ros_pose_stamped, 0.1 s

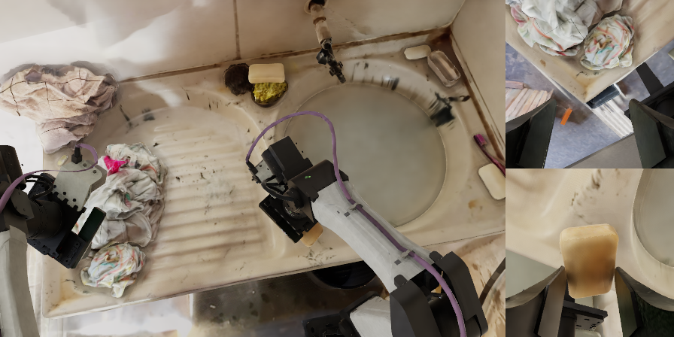R 219 -161 76, 17 3 -98, 55 -84 7, 50. L 240 266 196, 24 -20 -95, -69 -72 -3, 78. Camera -10 -13 946, 39 -7 -92, -19 -98 0
right_pose: {position: {x: 0.2194, y: -0.1611, z: 0.0760}, orientation: {x: 0.954, y: 0.286, z: 0.088, w: 0.008}}
right_gripper: {position: 0.0502}
left_pose: {position: {x: 0.2396, y: 0.2660, z: 0.1955}, orientation: {x: 0.915, y: -0.371, z: 0.152, w: 0.046}}
left_gripper: {position: 0.0778}

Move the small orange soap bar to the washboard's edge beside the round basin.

right_pose: {position: {x: 0.2072, y: -0.1805, z: 0.0489}, orientation: {x: 0.959, y: 0.267, z: 0.086, w: 0.025}}
right_gripper: {position: 0.0441}
left_pose: {position: {x: 0.2341, y: 0.2609, z: 0.1781}, orientation: {x: 0.870, y: -0.468, z: 0.145, w: 0.053}}
left_gripper: {position: 0.0765}
